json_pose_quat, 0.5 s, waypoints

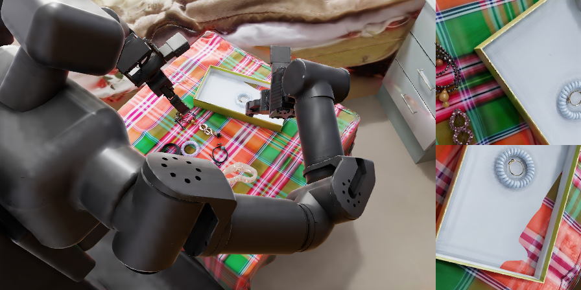R 502 -109 91, 31 25 -92, 58 -81 -3, 63. L 389 126 67, 32 -23 -92, -34 -93 12, 65. Camera -86 -389 990, 40 32 -86, 62 -79 0
{"right": {"position": [0.502, -0.109, 0.091], "rotation": [0.075, -0.932, -0.298, -0.191], "gripper": 0.063}, "left": {"position": [0.389, 0.126, 0.067], "rotation": [0.091, 0.966, -0.161, 0.181], "gripper": 0.065}}

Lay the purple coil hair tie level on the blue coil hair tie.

{"right": {"position": [0.463, -0.203, 0.141], "rotation": [0.042, -0.958, -0.215, -0.187]}, "left": {"position": [0.312, 0.030, 0.041], "rotation": [0.039, 0.962, -0.167, 0.211], "gripper": 0.066}}
